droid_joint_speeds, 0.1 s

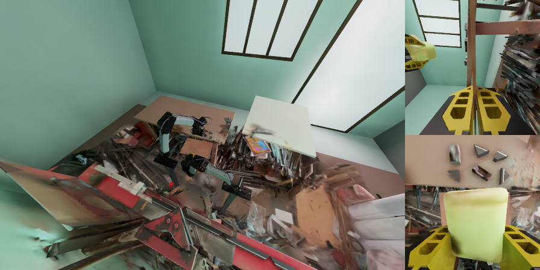R joints 150 104 70 -40 -13 -33, -351 -148 63, -34 -5 -94, -10 100 -2, 49. L joints -97 178 99 74 80 90, -217 -163 -107, -100 -6 -1, 1 9 -100, 2. Camera 355 182 920, -62 -25 -74, -38 93 0

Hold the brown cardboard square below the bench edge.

[-0.01, 0.00, -0.03, 0.04, 0.00, -0.01, 0.59, 0.00, 0.02, 0.05, -0.03, -0.02, 0.01, 1.00]
